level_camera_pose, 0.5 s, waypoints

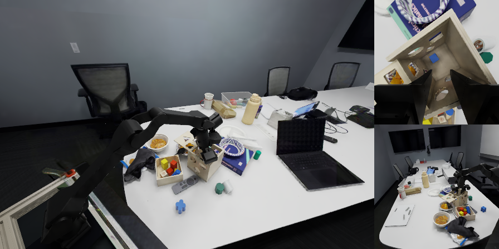R 110 512 458, 22 96 16, 26 10 -96, 36. Camera 643, 2 59 81, 100 -3 0
R527628364522596516526510404036

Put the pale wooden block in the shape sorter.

R502620357518597514544505411038
